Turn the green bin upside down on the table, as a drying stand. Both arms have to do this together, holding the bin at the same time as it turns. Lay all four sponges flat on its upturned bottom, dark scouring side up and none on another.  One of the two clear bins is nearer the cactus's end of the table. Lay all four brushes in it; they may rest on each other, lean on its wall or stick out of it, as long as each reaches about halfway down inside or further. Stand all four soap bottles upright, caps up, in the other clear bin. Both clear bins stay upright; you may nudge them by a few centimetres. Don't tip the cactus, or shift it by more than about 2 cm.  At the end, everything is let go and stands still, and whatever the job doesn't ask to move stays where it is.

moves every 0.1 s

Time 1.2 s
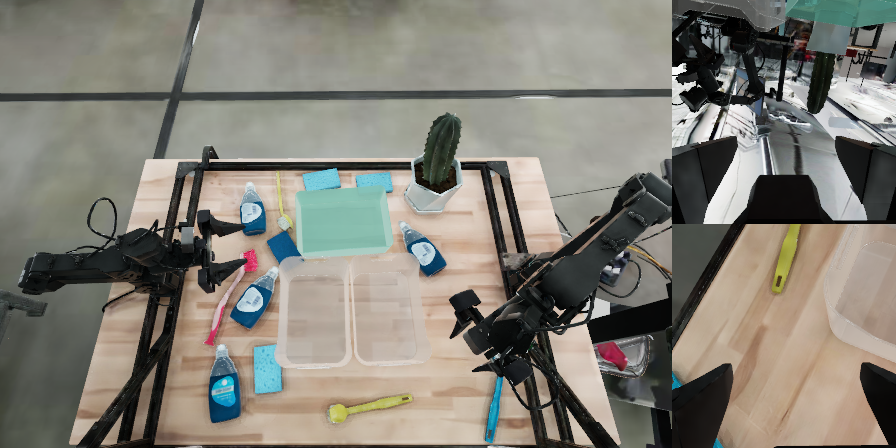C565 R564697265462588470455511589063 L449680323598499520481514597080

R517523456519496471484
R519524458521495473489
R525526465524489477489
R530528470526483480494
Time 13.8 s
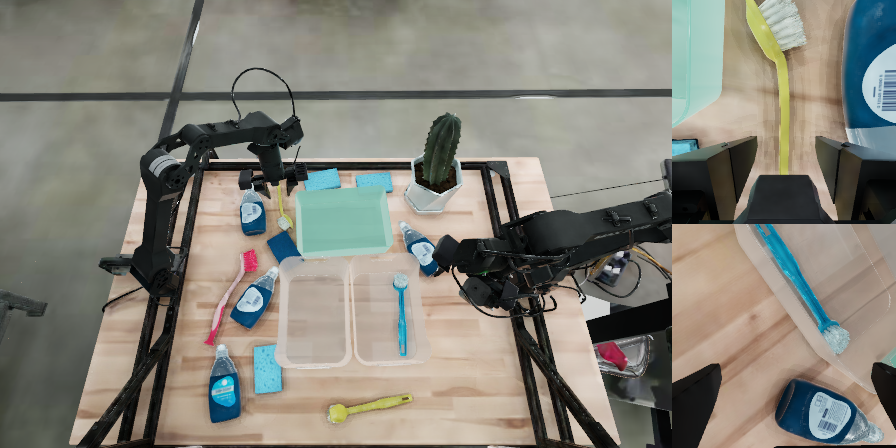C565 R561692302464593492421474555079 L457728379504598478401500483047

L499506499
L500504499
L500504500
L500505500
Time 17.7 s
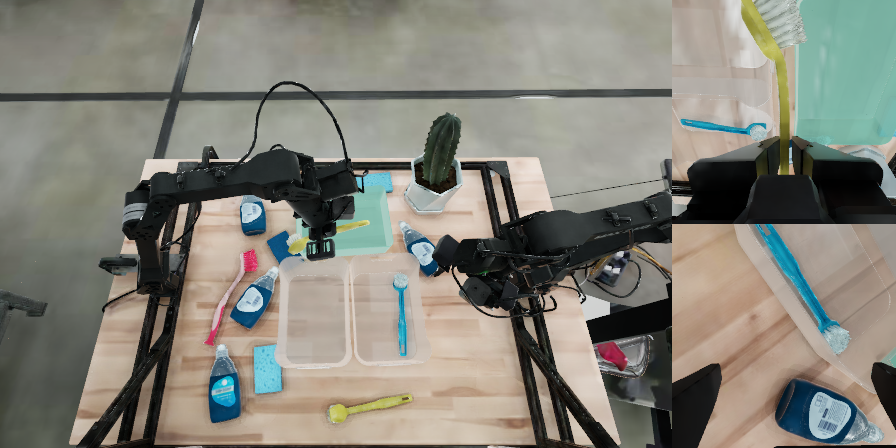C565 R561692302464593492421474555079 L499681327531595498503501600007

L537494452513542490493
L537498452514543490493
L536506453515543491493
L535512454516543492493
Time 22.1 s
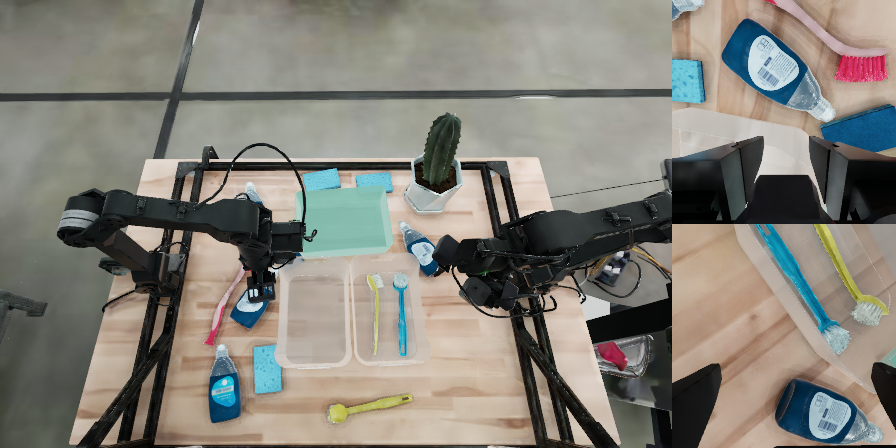C565 R561692302464593492421474555079 L455702312495599488474510596036

L452519512498454512500
L457526511497453511500
L462530510497453511500
L471532508497461509500
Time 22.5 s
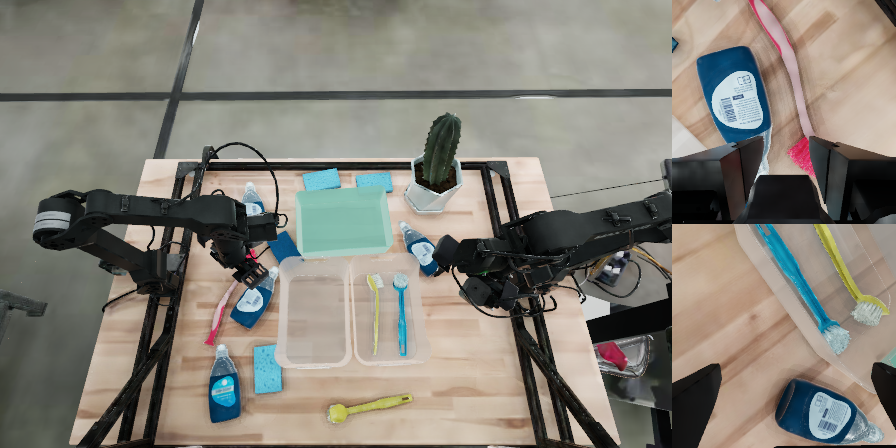C565 R561692302464593492421474555079 L438712317490598481421504561036

L478532506498469507500
L489526502499484503500
L496520500499494501500
L500510499
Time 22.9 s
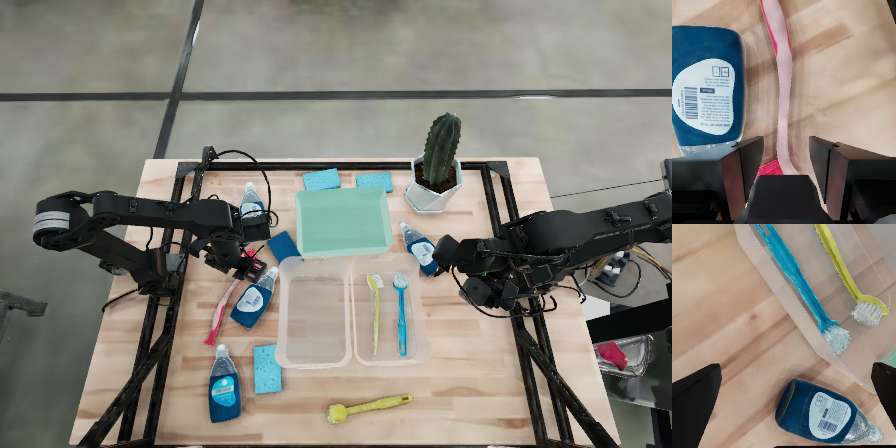C565 R561692302464593492421474555079 L434721318491597478410501543036

L500503499
hold
hold
hold
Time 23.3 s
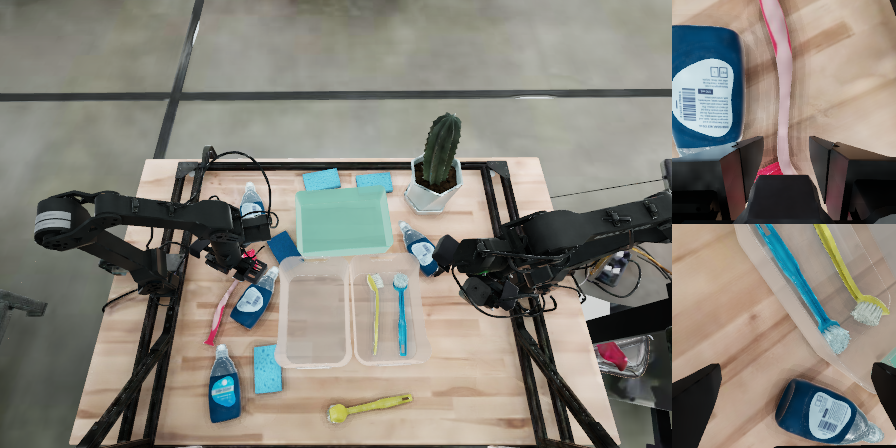C565 R561692302464593492421474555079 L433722317491597478410501544036

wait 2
L500507500
L499514499
L499518499
L500518499
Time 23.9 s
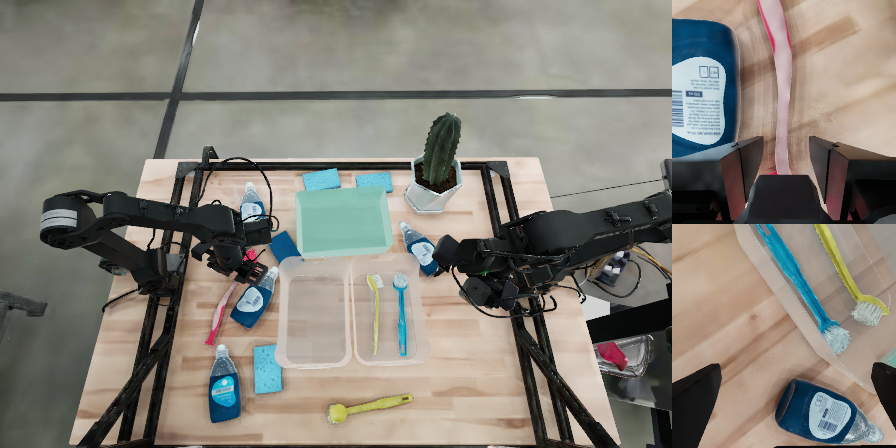C565 R561692302464593492421474555079 L433727317490597477410501544036

L499514499500500501488
L499509499500500500488
L500505499500500500468
L499503500500500500474
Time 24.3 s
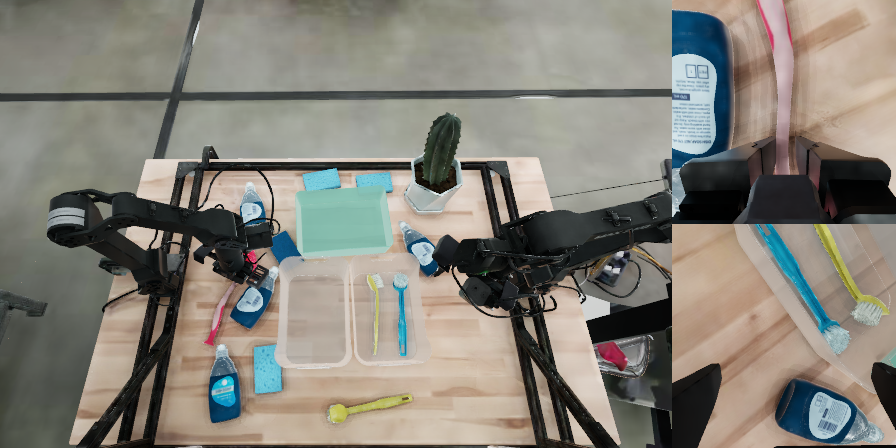C565 R561692302464593492421474555079 L433730317490597477410501544012

L500501500500500500486
L500501500500500500491
L500501500500500500491
L499501500500500501491
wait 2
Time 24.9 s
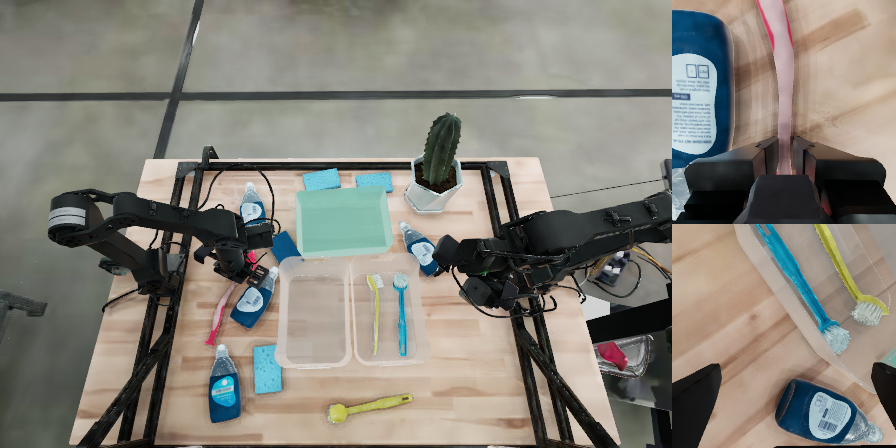C565 R561692302464593492421474555079 L433730317490597477410501544010

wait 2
L500490500
L500480501500499500491
L507464502501499497491
L512453502502499495491
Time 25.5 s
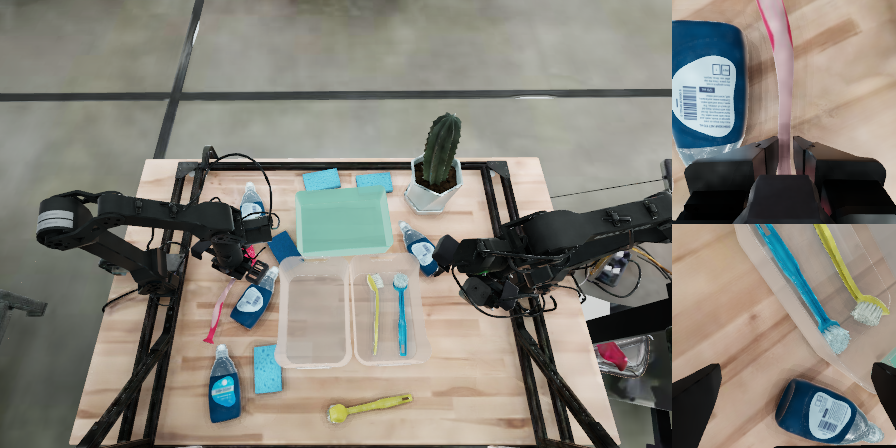C565 R561692302464593492421474555079 L435720317493597478410503543010

L531449501504499489491
L543451499505499485491
L555457498505494484491
L560463497504490485491
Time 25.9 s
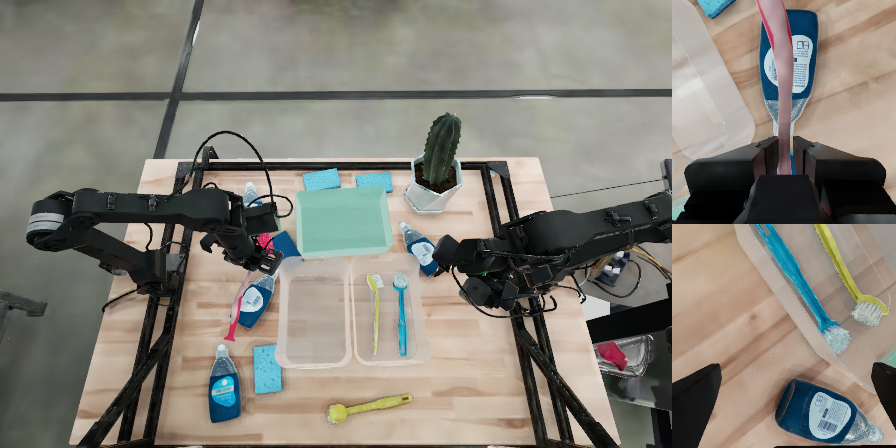C565 R561692302464593492421474555079 L453702317512598484409517539010

L564472495501484488491
L567478495499480490491
L568485494498478493491
L568490494497477494491
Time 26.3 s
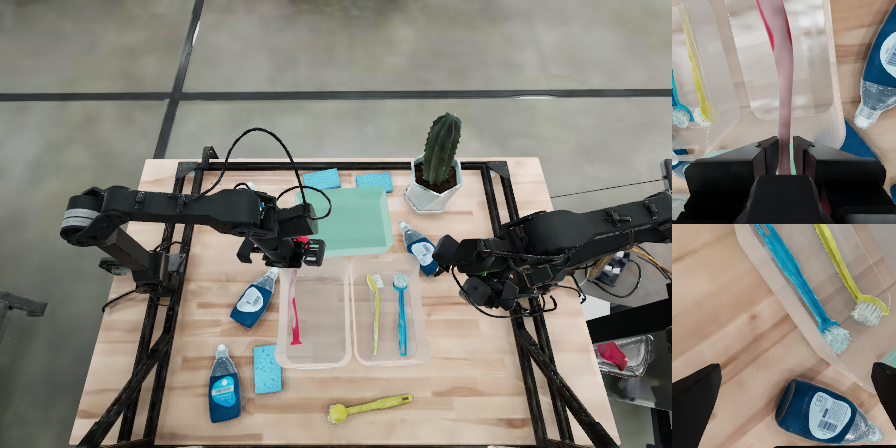C565 R561692302464593492421474555079 L480695314527596489405529513010

L569497493500477494491
L569502492502478494491
L563512490508484495491
L557520489513489496491
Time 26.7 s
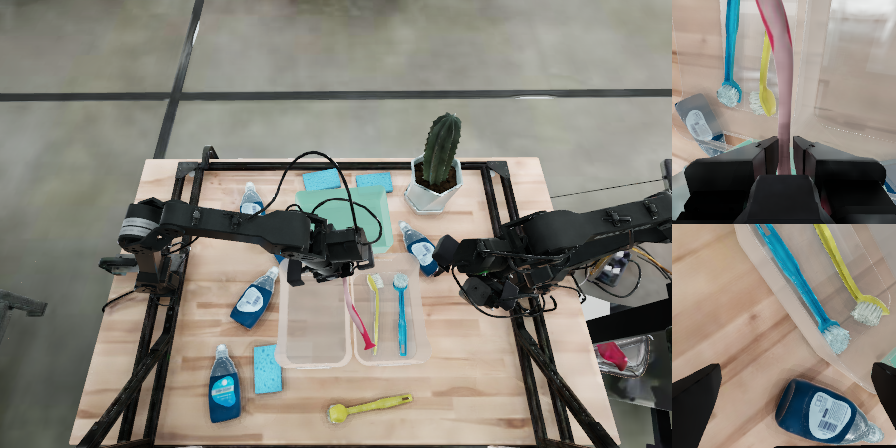C565 R561692302464593492421474555079 L506698311535593504407536490010

L545525490517495497491
L535527491518498498491
L523527495514500499491
L514526497510500500491
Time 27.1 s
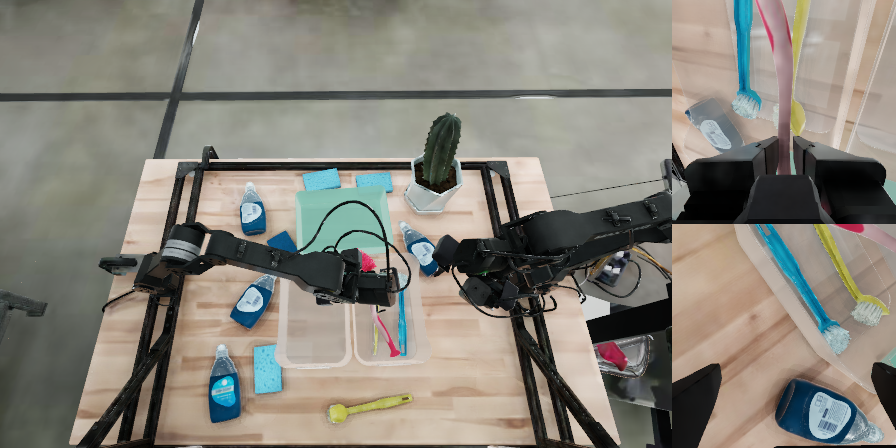C565 R561692302464593492421474555079 L518709307537589525408539496010

L507519499504500500491
L502514499
L499508500
L499505500
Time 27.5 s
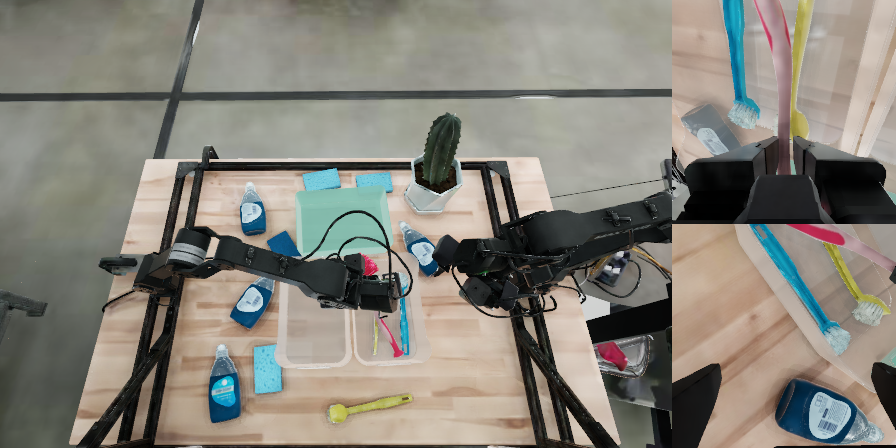C565 R561692302464593492421474555079 L519713307538589527409540497010

L499502500
hold
L499502500
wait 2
L499501500500500500516
L499500500500500500516
L499500500500500501513
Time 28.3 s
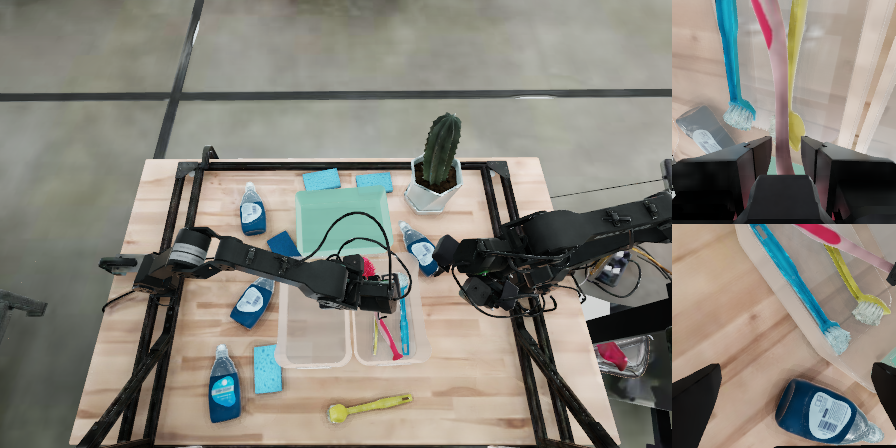C565 R561692302464593492421474555079 L519714307537589527408539497023

L501498500
L497488498
L491481497500501499500
L484467492502505500500
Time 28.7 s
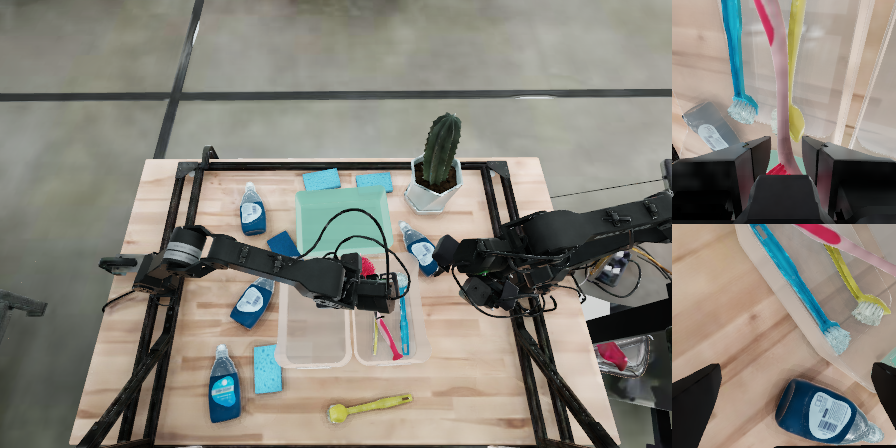C565 R561692302464593492421474555079 L517709306538589526408539498024

L480458487504509501500
L480462473509522504500
L482470461513532505500
L484481450517540506506
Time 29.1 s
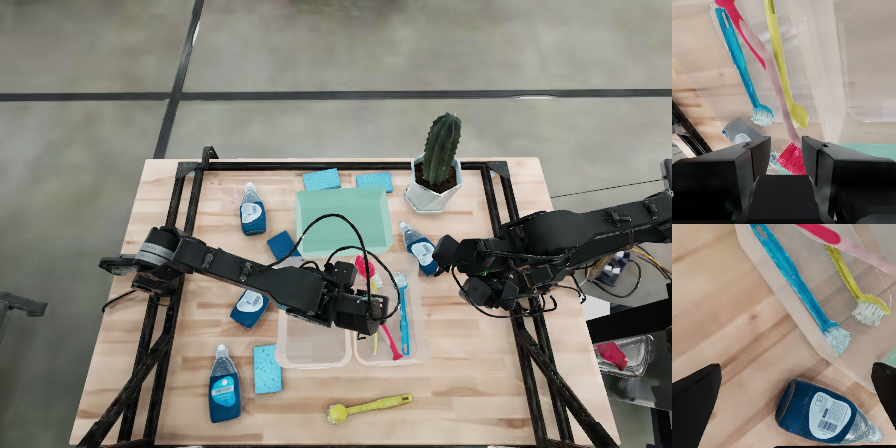C565 R561692302464593492421474555079 L510695294542587524412533534025

L484487447519542506506
L482494445519542507514
L481499443519543507511
L480504443519542507518
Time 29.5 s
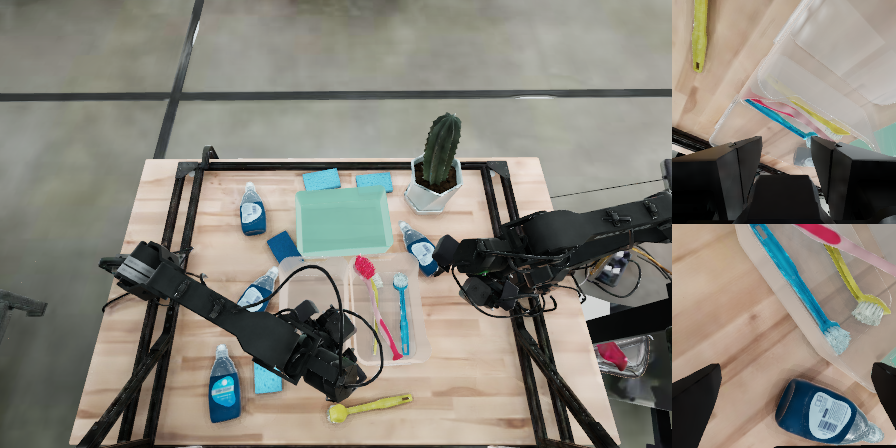C565 R561692302464593492421474555079 L503693271547586519447510584041

L479507443519541506512
L479513443520540506514
L480516444520541506508
L487525450521540505506
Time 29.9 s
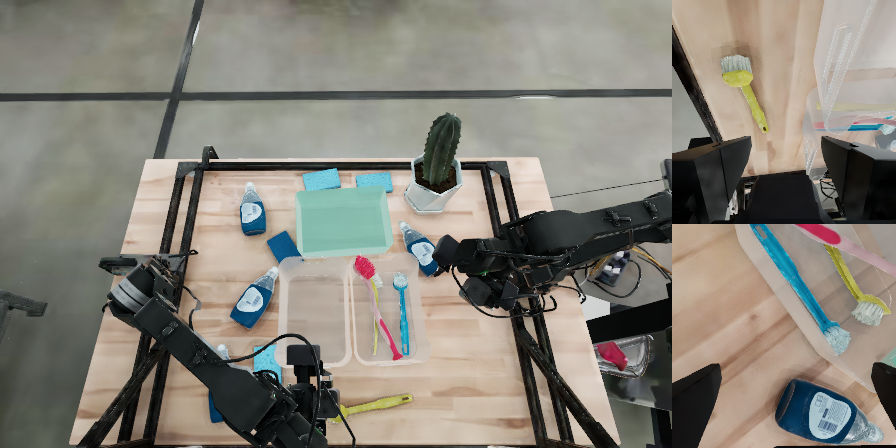C565 R561692302464593492421474555079 L495698248549586515501482598057

L492533456522540504500
L500538468521533503500
L506540479519527503500
L508531493511514501500
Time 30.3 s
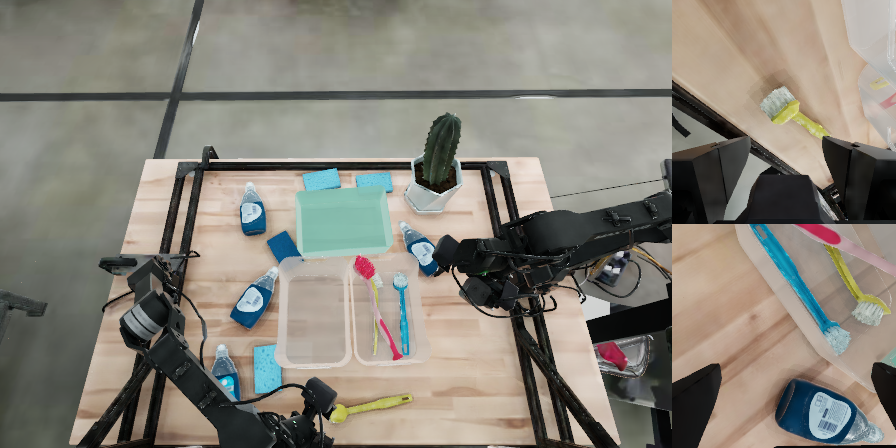C565 R561692302464593492421474555079 L495714236551585515543459580058

L507522500505505500500
L504509501
L502502502
hold
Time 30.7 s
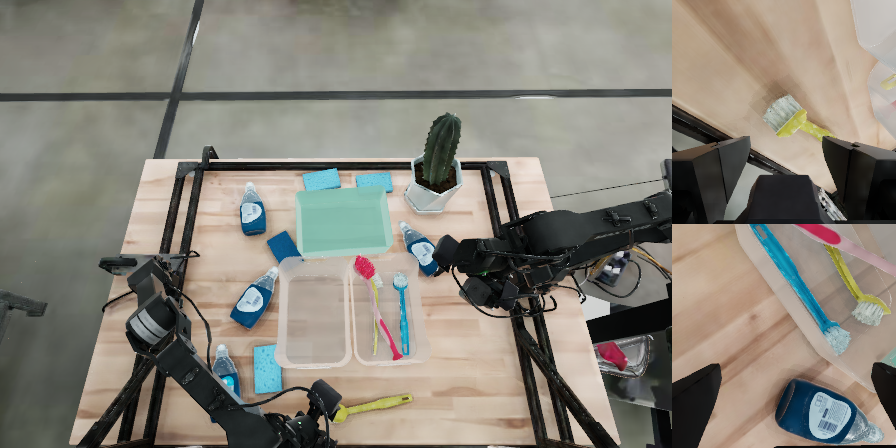C565 R561692302464593492421474555079 L496718236552584516545458579058

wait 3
L502507502
L505514504
L507518506
L507519507
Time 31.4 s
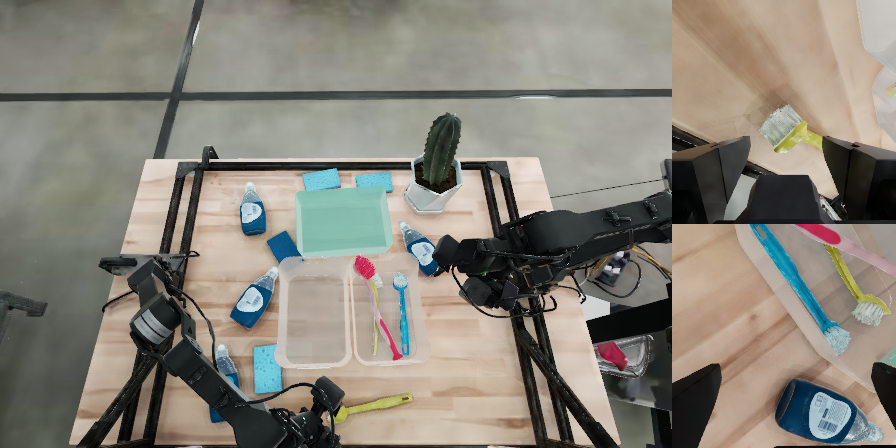C565 R561692302464593492421474555079 L498723238552584516544457579058

L505514505
L503509503
L502505501500501501460
L501503501500500501460
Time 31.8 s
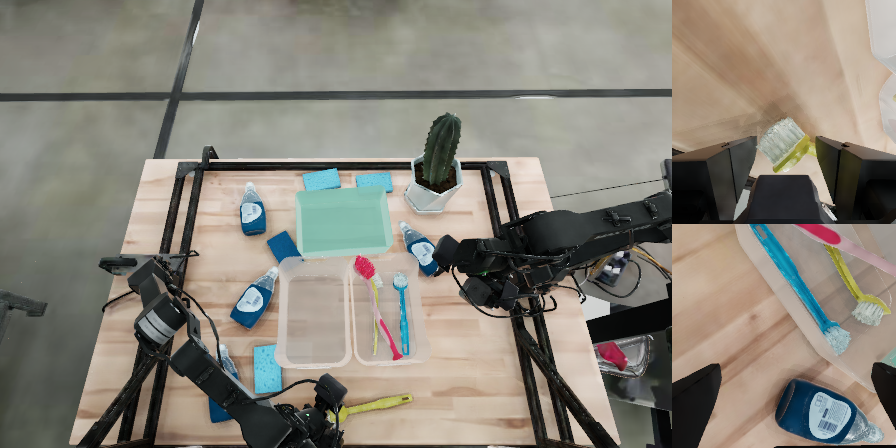C565 R561692302464593492421474555079 L499726239551584516545458579044

L501501500500500500463
L500501500500500500470
L500501500500500500470
L500500499500500500470
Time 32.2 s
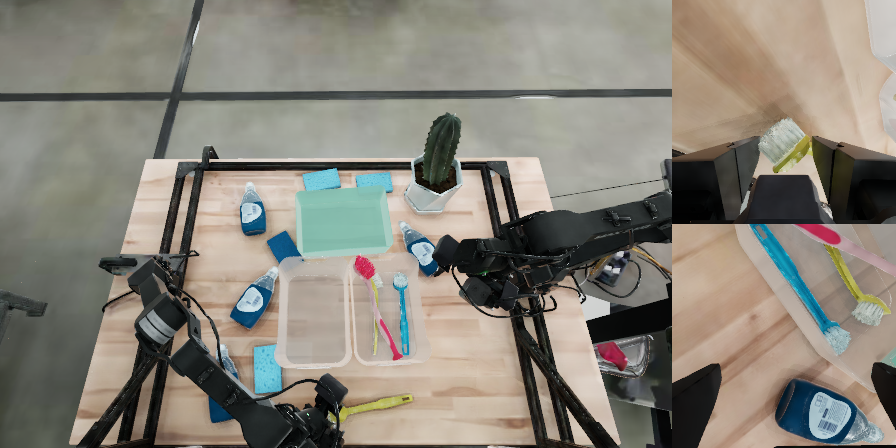C565 R561692302464593492421474555079 L499726239551584516545458578041

hold
L498492499
L495482498500502499490
L496466505499502496490
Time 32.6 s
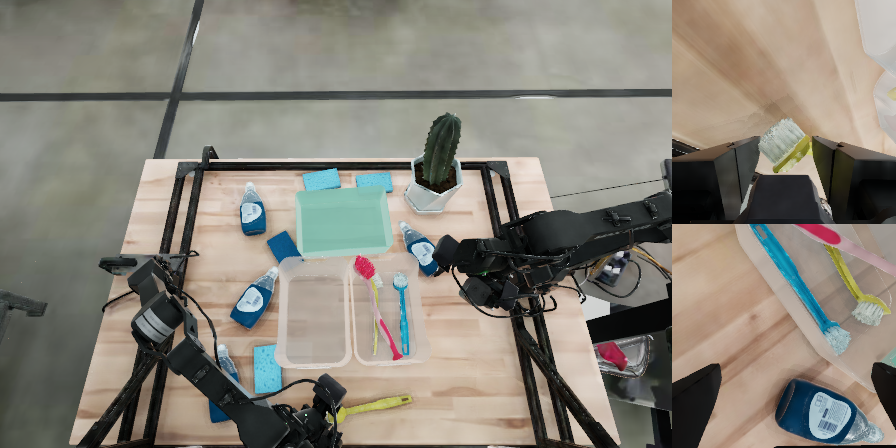C565 R561692302464593492421474555079 L498722239552584515546457578041

L498453513499501493490
L504446526498496491490
L507444532495492490490
L514453536489484491490
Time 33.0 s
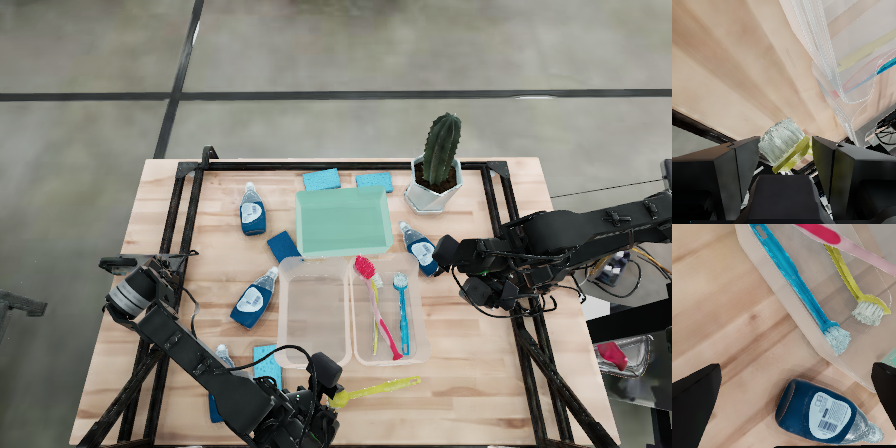C565 R561692302464593492421474555079 L500701249561578515535457583041

L519461537484477491490
L525477537478469493490
L528486537473465494490
L530499535471463495490
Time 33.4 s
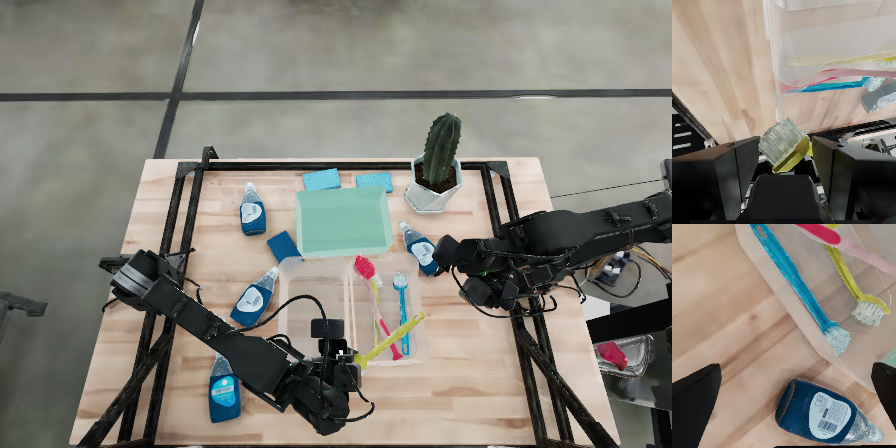C565 R561692302464593492421474555079 L510692264561577518491484598041

L531507533471462496490
L528518529475464500490
L525524527478466502490
L518531521485473504490
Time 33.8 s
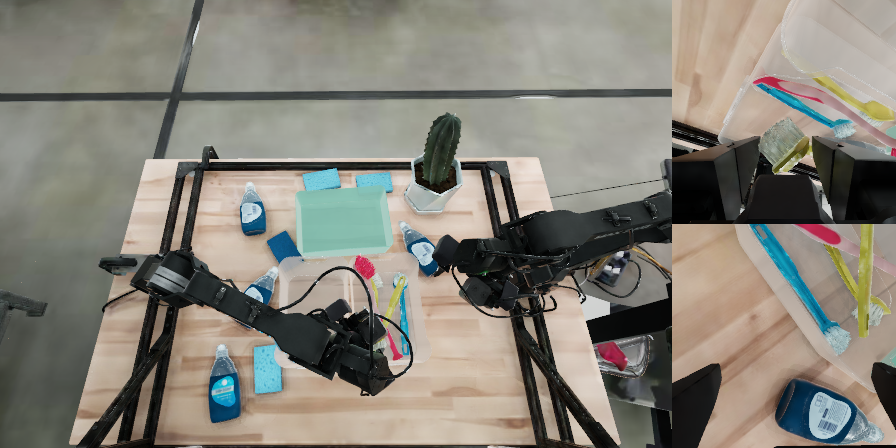C565 R561692302464593492421474555079 L521700276552583521444514582041

L513533517489478505490
L508531510494487504490
L505526504497493503490
L502518501499497501490
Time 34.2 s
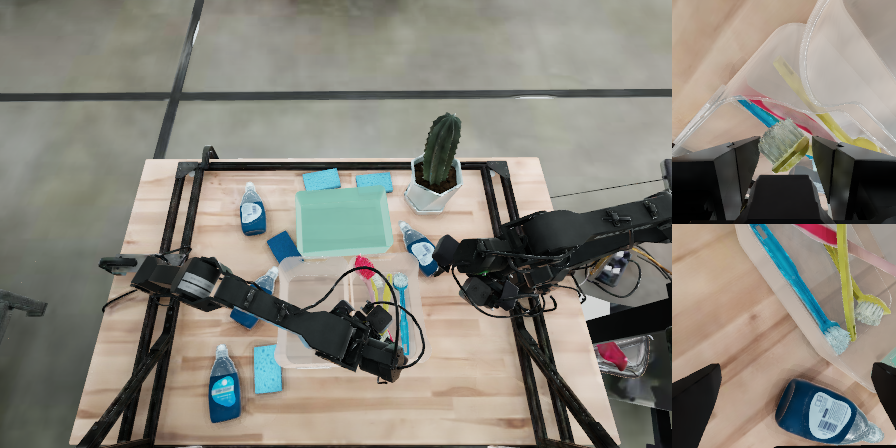C565 R561692302464593492421474555079 L523712280543587523430516570041

L501512500
L500506500
L500502500
hold
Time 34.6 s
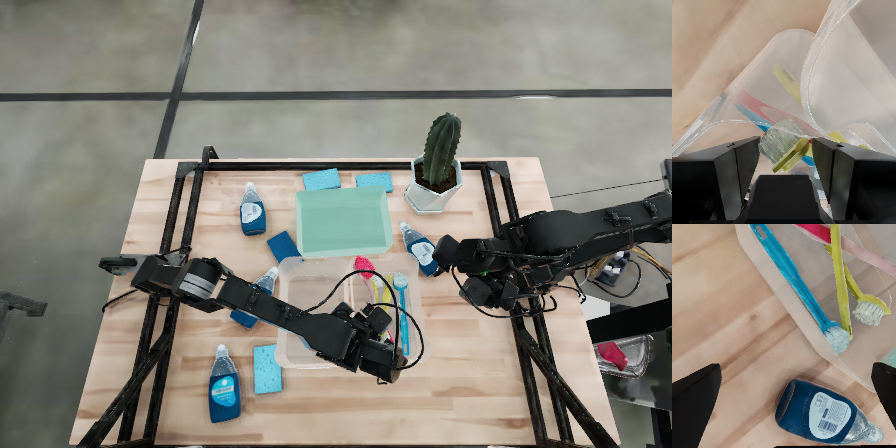C565 R561692302464593492421474555079 L524714280544587523430517569041

hold
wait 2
L500500500500500500516
L500500500500500500516
L500500500500500500514
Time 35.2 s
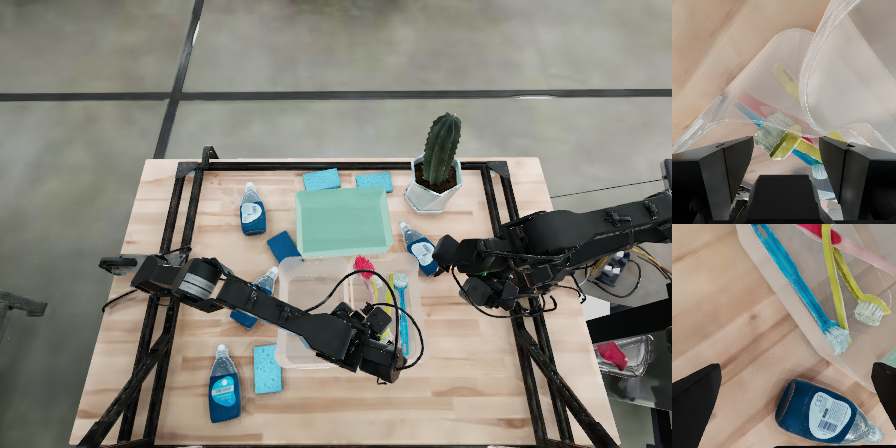C565 R561692302464593492421474555079 L524714280544587523430517569054

L500499500
L497490500
L495482500
L486470501498501501500
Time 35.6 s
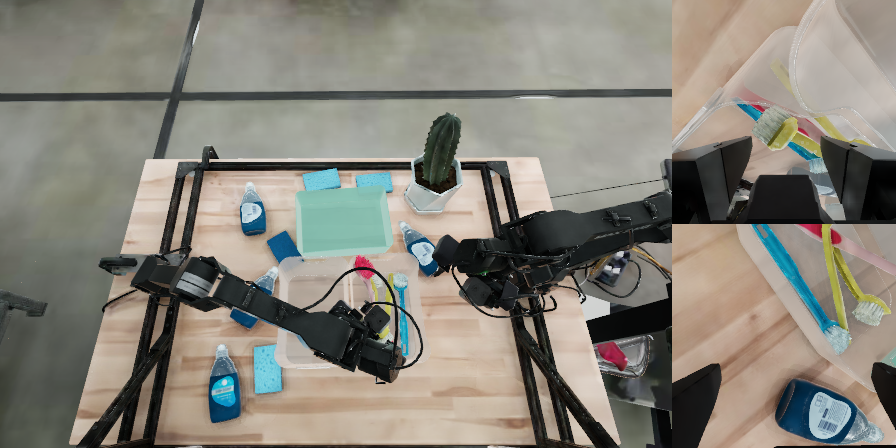C565 R561692302464593492421474555079 L522710280543587523430516570055

L480462503497501501500
L464466507494501502500
L452472511491501503500
L442483514491500505500
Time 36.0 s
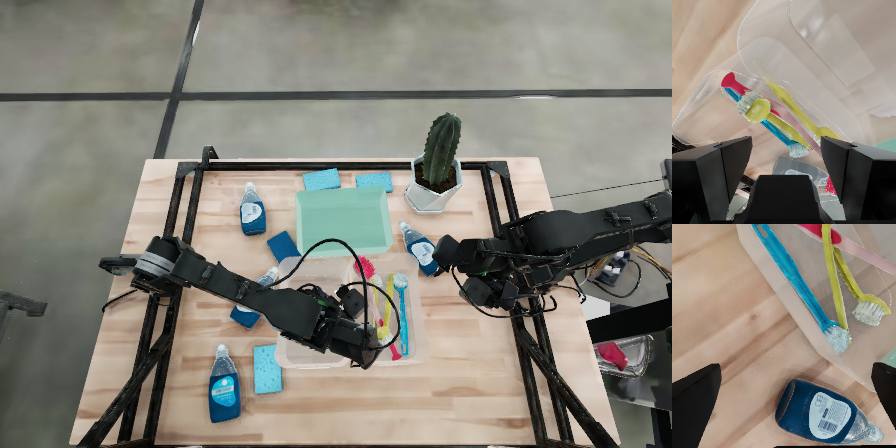C565 R561692302464593492421474555079 L506697284540591515430520569055

L438489514492499506500
L436497515493498507511
L436501514493497507511
L436506515494496508515
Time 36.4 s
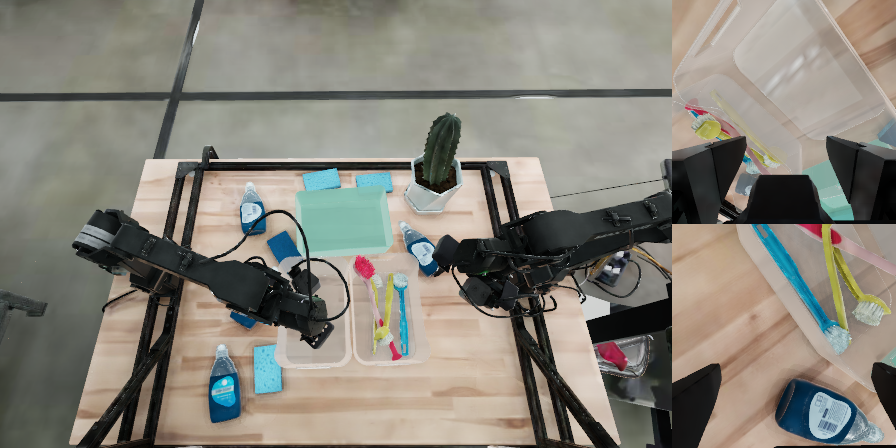C565 R561692302464593492421474555079 L481695290531595507426519564067

L435508514494496508510
L436512514494495508511
L437515513493495509506
L442523512491493509500
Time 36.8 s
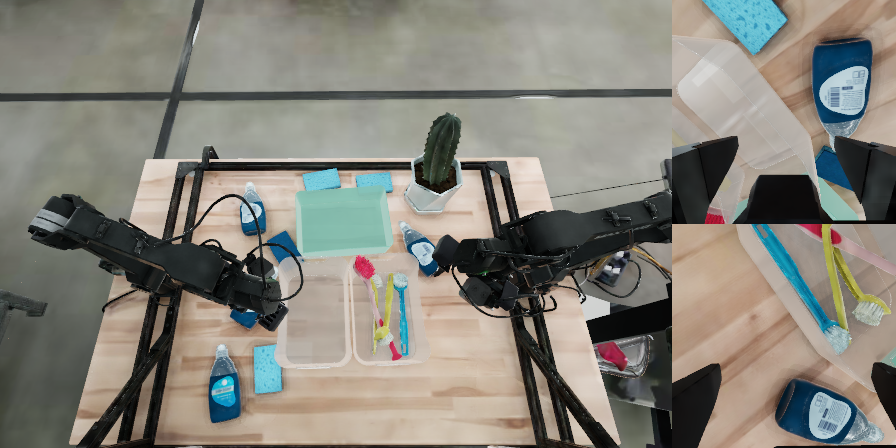C565 R561692302464593492421474555079 L455700296519598500419515557079

L446529510489491509500
L462534506488491508500
L476536503489491506500
L490528500493495503500
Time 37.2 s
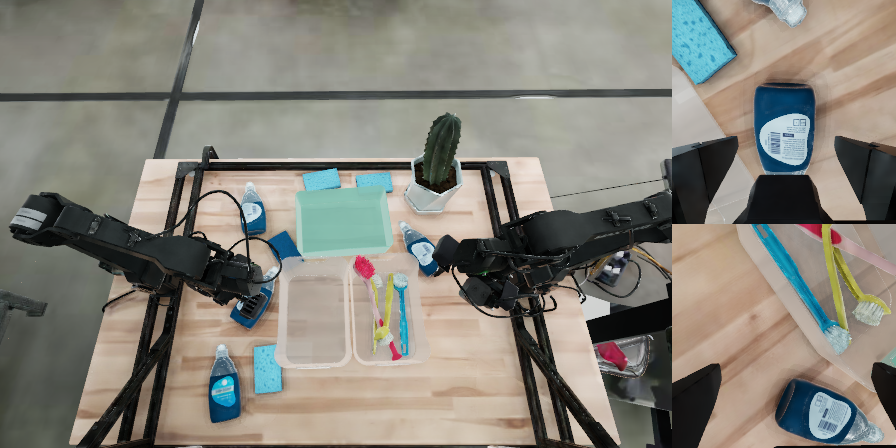C565 R561692302464593492421474555079 L441713298509599487412514545079

L497520499497498501500
L502508499
L501503499
hold
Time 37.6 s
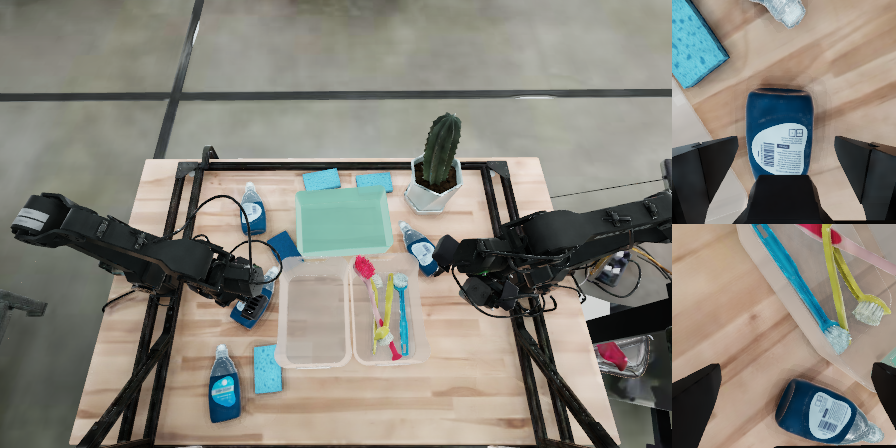C565 R561692302464593492421474555079 L441717298509599486411515544079

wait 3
L502508500
L503518499
L503523498
L503523498
